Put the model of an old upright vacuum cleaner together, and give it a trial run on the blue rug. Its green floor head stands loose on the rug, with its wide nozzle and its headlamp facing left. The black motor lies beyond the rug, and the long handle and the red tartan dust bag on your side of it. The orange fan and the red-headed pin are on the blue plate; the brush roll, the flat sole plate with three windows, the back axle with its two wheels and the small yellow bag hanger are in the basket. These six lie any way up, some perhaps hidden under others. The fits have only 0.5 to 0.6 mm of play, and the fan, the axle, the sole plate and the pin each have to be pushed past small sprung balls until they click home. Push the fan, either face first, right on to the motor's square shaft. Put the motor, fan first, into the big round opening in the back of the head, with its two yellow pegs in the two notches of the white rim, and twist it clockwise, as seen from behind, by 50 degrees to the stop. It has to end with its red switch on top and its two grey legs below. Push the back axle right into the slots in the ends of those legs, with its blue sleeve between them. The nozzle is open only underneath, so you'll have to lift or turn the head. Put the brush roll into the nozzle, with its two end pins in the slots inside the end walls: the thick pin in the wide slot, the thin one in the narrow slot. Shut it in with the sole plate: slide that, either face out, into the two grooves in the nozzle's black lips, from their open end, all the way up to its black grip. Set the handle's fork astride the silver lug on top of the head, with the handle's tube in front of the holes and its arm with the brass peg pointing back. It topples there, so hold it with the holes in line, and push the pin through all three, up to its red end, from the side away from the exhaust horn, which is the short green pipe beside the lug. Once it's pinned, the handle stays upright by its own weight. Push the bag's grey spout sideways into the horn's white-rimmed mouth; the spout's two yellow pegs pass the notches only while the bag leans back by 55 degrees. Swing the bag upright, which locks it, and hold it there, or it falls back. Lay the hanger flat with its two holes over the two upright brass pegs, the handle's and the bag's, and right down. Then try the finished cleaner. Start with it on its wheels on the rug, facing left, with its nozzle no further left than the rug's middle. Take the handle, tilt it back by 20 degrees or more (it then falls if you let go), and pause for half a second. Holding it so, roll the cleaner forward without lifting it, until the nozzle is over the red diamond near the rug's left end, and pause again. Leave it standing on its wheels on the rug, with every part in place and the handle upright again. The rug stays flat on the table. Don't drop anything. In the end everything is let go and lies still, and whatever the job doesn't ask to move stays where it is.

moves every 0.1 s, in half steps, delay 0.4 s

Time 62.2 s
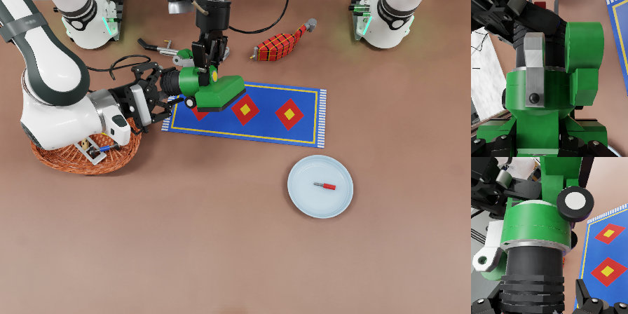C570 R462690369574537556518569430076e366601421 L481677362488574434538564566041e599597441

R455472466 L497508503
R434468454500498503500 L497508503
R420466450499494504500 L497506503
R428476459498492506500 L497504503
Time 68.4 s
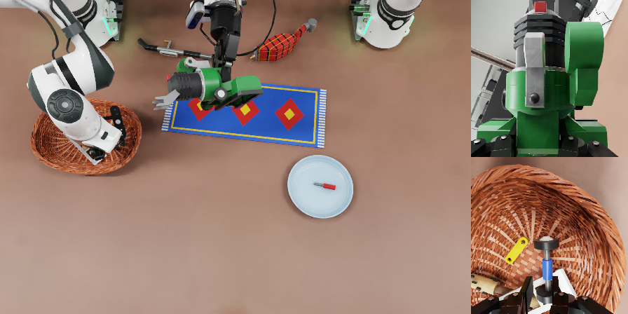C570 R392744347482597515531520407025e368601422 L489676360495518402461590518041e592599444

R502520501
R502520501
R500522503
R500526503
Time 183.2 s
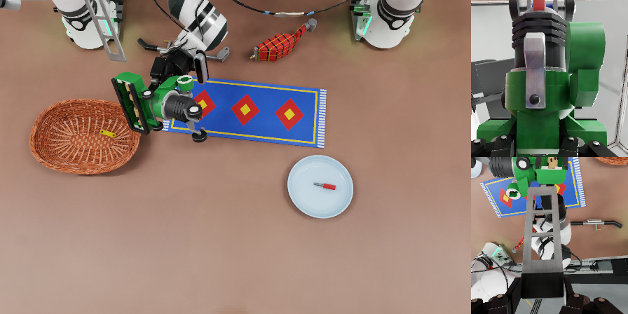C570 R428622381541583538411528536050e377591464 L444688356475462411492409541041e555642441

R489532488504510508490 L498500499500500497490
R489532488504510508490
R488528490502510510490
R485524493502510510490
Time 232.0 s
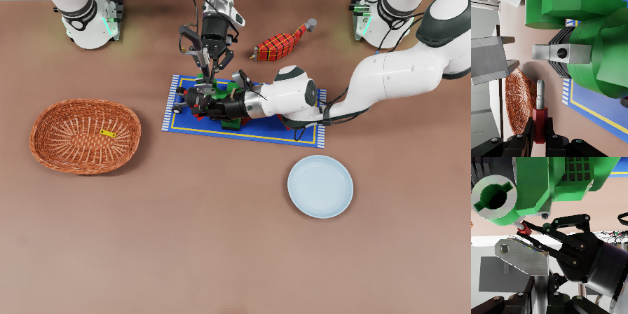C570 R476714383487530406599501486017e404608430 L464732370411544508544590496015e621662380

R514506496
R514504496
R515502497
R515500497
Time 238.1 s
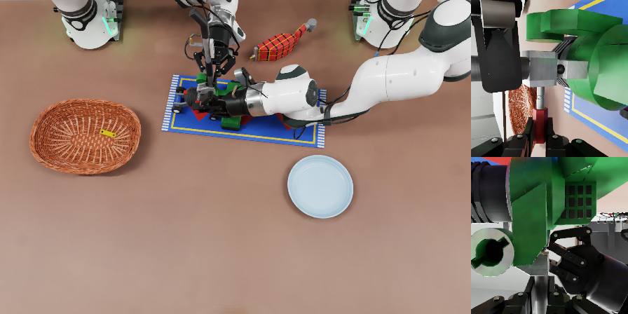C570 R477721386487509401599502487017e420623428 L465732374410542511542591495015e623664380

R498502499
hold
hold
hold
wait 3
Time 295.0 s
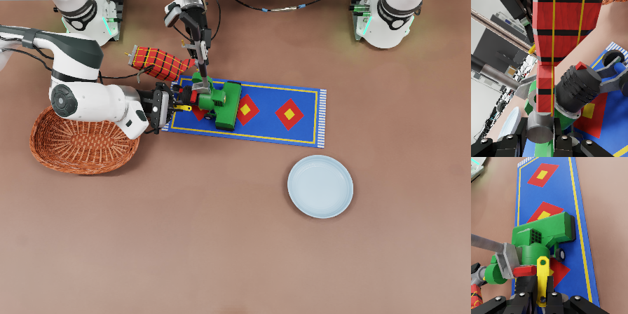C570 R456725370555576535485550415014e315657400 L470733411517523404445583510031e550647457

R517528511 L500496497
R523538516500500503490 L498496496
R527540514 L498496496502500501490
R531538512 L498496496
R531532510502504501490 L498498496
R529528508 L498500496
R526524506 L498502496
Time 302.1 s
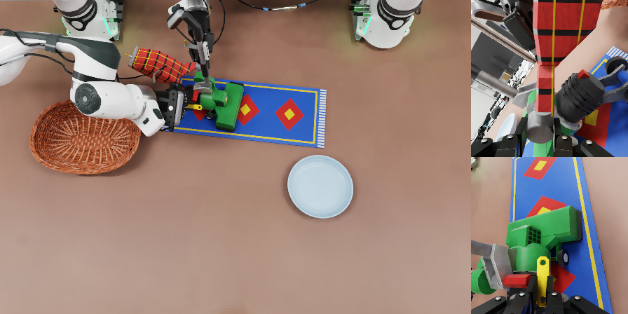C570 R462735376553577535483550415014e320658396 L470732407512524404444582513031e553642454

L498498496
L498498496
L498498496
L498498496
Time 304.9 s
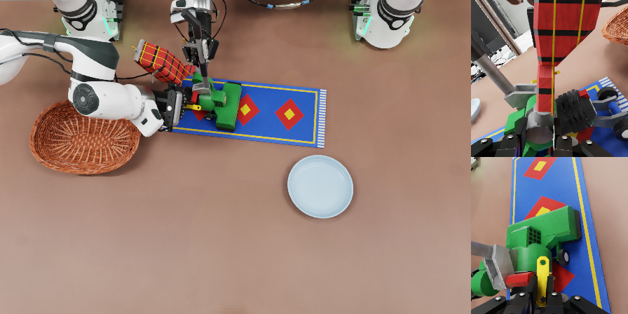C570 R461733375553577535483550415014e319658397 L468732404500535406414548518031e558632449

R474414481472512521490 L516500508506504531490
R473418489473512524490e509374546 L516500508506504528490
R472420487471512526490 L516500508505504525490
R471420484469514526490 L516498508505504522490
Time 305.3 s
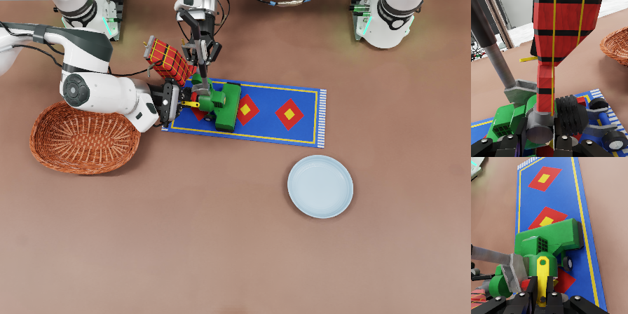C570 R462722373554578531483547413014e318654399 L467732403492538408406528520031e561627448

R472446480477514522490 L516498508505502517490
R474444479476514519490 L515498507504502514490
R476438475476514519490 L514500509503502515490
R479420475474514520490 L514500509505502517490
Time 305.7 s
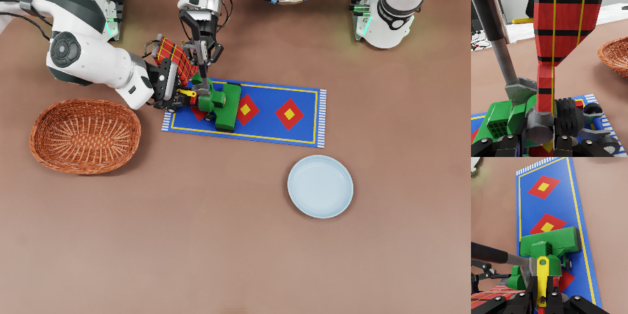C570 R461708373550584521479535409014e318642403 L467732403487539409403516520031e562625447

R482436475479514516490 L514500509504504514490
R482430475477514515490 L514498509504504514490
R480426474476516517490 L514498509504504514490
R480420474476516517490 L514498509504504514490
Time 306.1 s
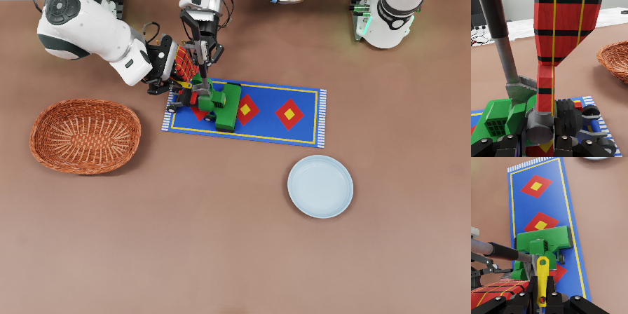C570 R459698374543590511476523406014e319631408 L467732403485539409403511520031e563624447

R477416487477516515490 L514498509504504511490
R474418497480516512490 L514498509502504510490
R479440491485514509490 L514498509502502507490
R477456499489514504490 L514500509502502507490
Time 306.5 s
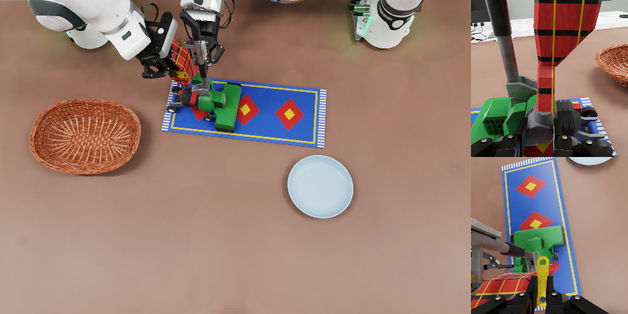C570 R458687376537593501474512404014e320625413 L467732403483539409402507521031e564623446

R478470505493514502490 L514498509503502505490
R476474511496514499490 L512498507
R480476502496512499490 L511500509
R483476499497512497490 L506500508
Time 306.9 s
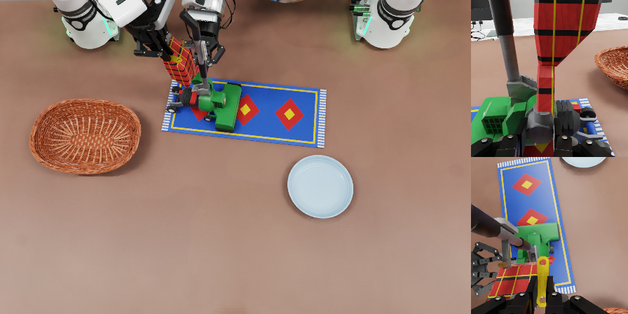C570 R456677380532595493473502404014e320619418 L467732403482539410402504521031e564622446

R485474496498512496490 L501500506
R487474497498512496490 L498500506
R488472496499512494490 L497500503
R488472496499512494490 L497500503
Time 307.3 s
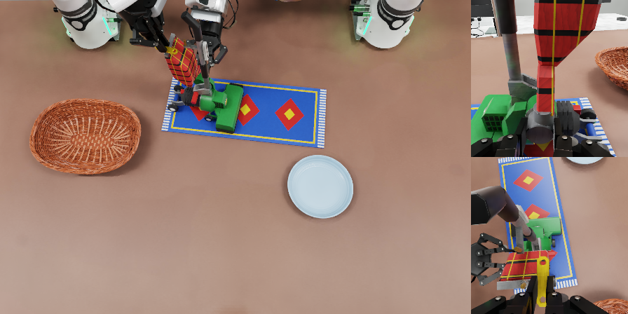C570 R453675385530595491472500404014e319618422 L469732403480540410402502522031e566621445

R488472496499510494490 L497500503
R488472496501510493490 L497500503
R489472494501510493490 L497500503
R492474488501512493490 L497500503
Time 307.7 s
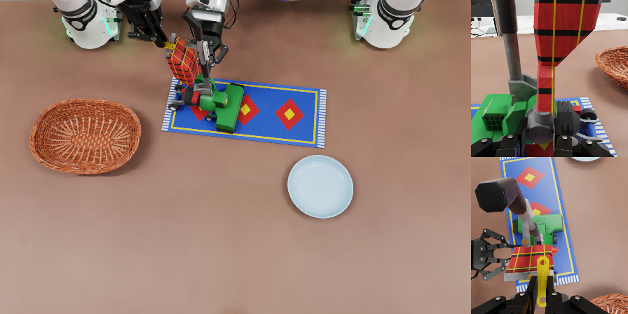C570 R452674388528595491471499404014e318617423 L469732404480540410402502522031e566621445

R493476484501512493490 L497500503
R492478481499510492490 L497500503
R494478479499510492490 L497500503
R494478479499510492490 L497500503
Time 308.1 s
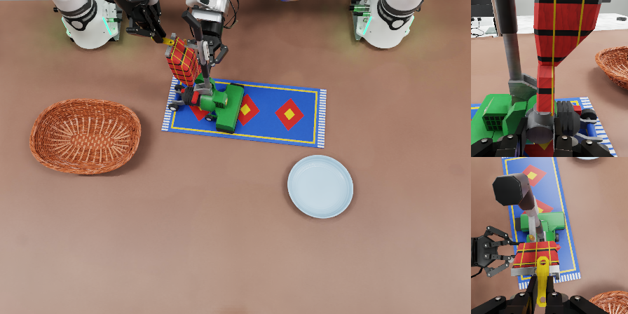C570 R451673390528596491472499404014e317617424 L469732404480540410402502522031e566621445

R495480481501508493490
R498486483499506494490
R502490488
R505496491
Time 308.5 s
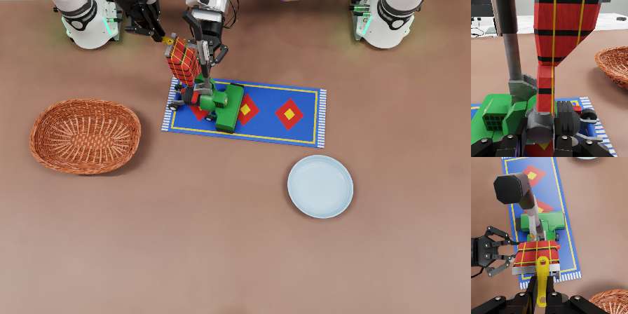C570 R451673390528595491470500405014e316618425 L469732404480540411403502522031e566621445

R506498492
R506500492
R505500494
R507500495
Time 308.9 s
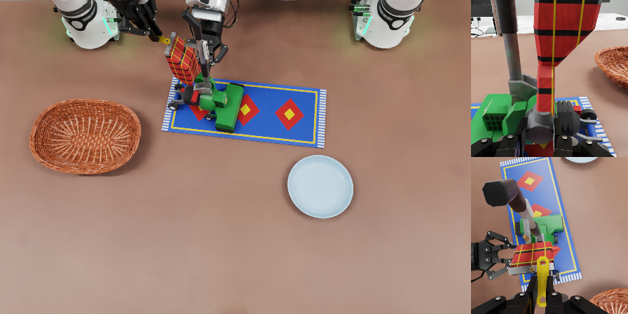C570 R450671389531595491467502406014e314620425 L469732404480540411403502522031e566621445

R507500498
R507500498
R504502498
R503502497
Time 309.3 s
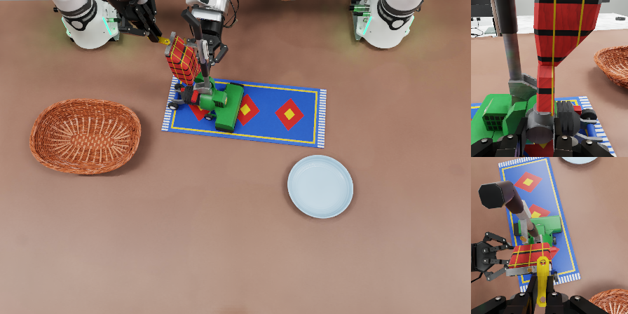C570 R449670388531594490467501406014e314620425 L469732404480540411403502523031e566621445

R500504497
R498504496
R498504496
R498504496
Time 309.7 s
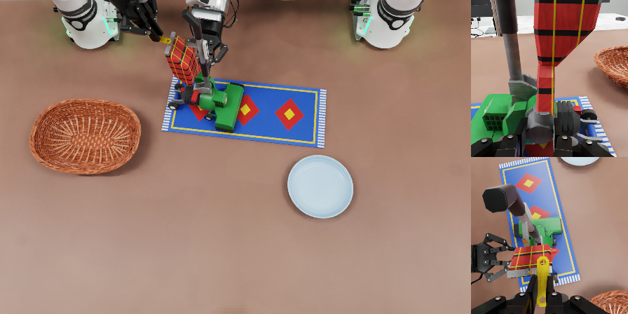C570 R450670389531594490467501405014e314620424 L469732404480540410403502522031e566621445

hold
hold
hold
hold
hold
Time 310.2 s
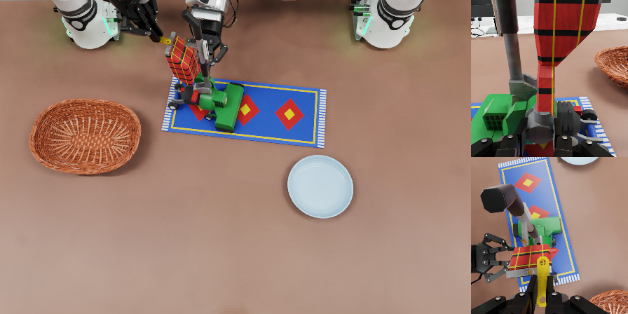C570 R450670388531595490467500406014e315619424 L469732404481540410402502522031e566621445

R503500503500498500490
R507500504500496500490
R518502507500488500490
R530502511500482497490
R535502513500478497490
R537502512500476497490
R531502510500478497490
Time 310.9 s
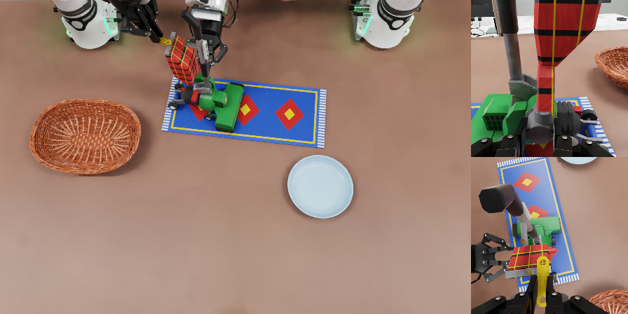C570 R450671388530595490467500406014e315619424 L469732404481540410402502522031e566621445

R525500505500482497490
R520500504498484499490
R520502504498484499490
R522502505498484499490
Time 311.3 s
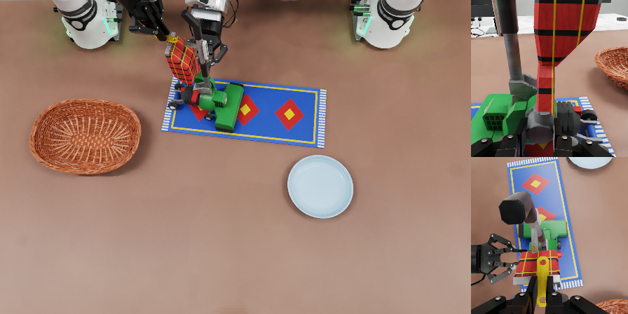C570 R455671390532594492474501403014e317619421 L469732404481540410402502522031e566621445

R519502505498486499490
R513502503498488499490
R509504502498490499490
R507504501498492499490
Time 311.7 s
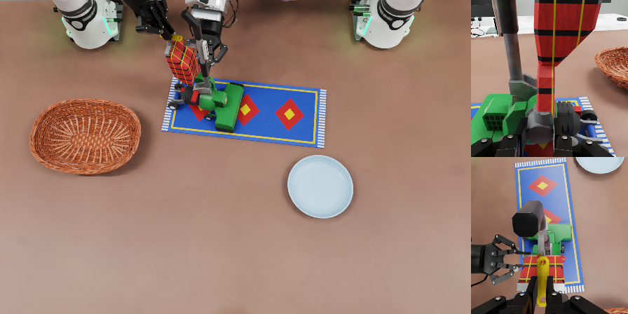C570 R457672391533594494480501402014e319619419 L469732404481540410402501522031e566621445

R506504499498492499490
R504504501498494499490
R504504501498494499490
R504504501498494499490
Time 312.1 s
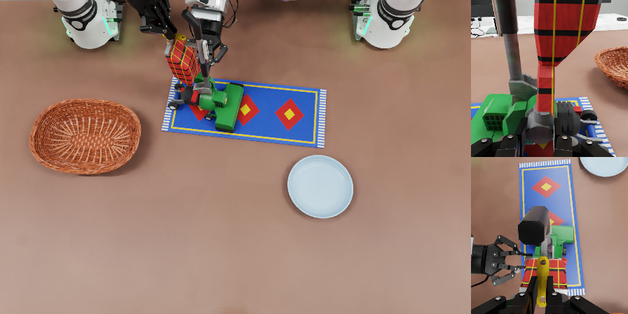C570 R459672392533594495482501402014e320619418 L469732404481540410402502522031e566621445

R504504501498494499490
R503504503
hold
hold
hold
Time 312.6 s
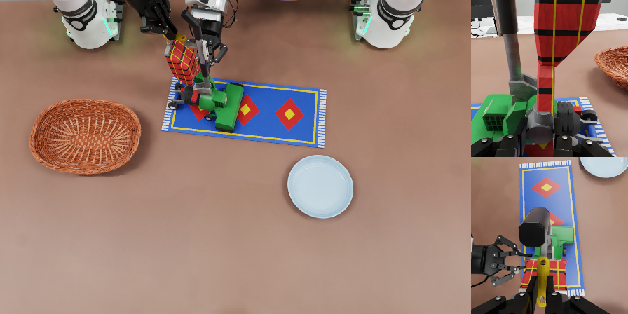C570 R459672391533594495483501401014e320619418 L469732404481540410402502522031e566621445

hold
hold
hold
hold
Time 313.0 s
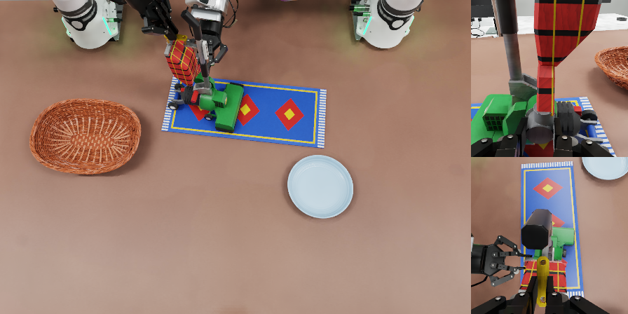C570 R459672391534594495485500401014e321619418 L469732404481540410402502522031e566621445

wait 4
R498498499
R498498499500498500490
R497498497
hold
R497500497
R497500497501496498490
R497502497
hold
R500502500
R499502502
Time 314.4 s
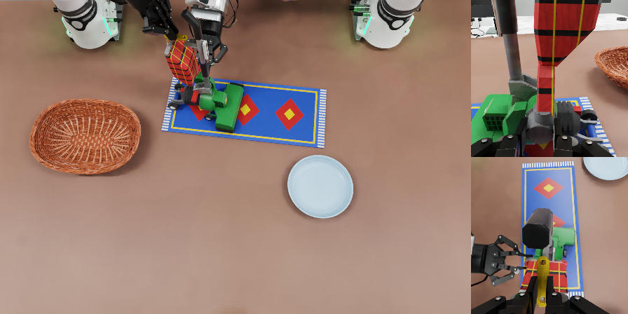C570 R460672392534594495486500401014e321619418 L469732404481540410402502522031e566621445

R500504503
R500506503
R499508504
R501508506
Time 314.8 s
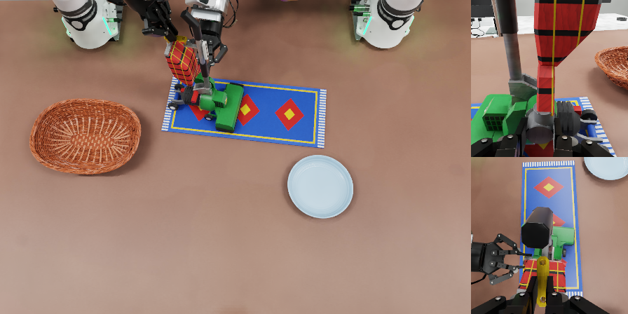C570 R459673391534594495487500401014e320619418 L469732404481540410402502522031e566621445

R499508507
R499506507
R499504507
R499504507
R499502507
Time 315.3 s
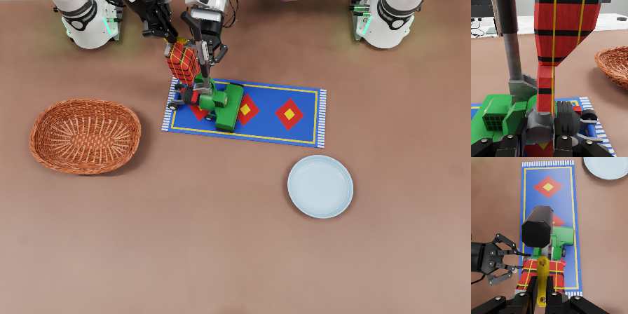C570 R459674390534594496487500401014e320620418 L469732404481540410402502522031e566621445

R499502507
R499502504
hold
hold
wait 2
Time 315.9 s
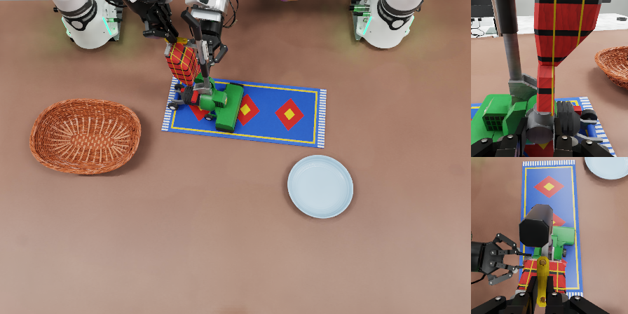C570 R459674391534594496487500401014e320620418 L469732404481540410402502522031e566621445

hold
hold
hold
hold
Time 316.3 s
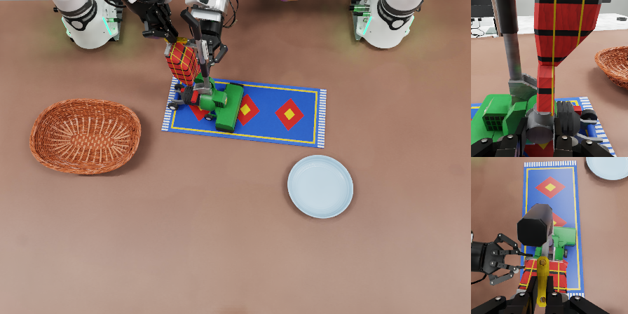C570 R459675391535594497488501401014e320621417 L469732404481540410402502522031e566621445

hold
R500500500
R497500500
hold
R494500501
R494500501499500502490
R494500501
R494500501
R494500501
R496500502
R496502502
R496504502
R497506500
R499506502
R500508500
R500510500
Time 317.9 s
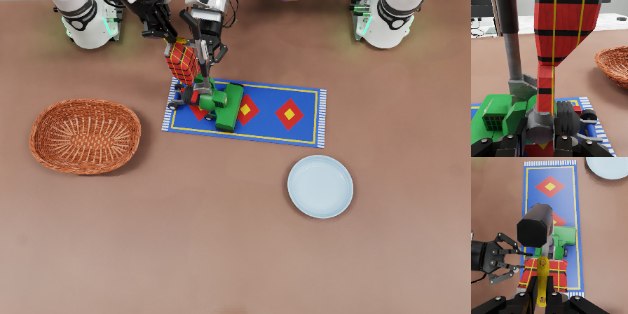C570 R459675391534594496488500401014e319621418 L469732404481540410402502522031e566621445

R500512500
R499512502
R499512502
R499510502
R500510500
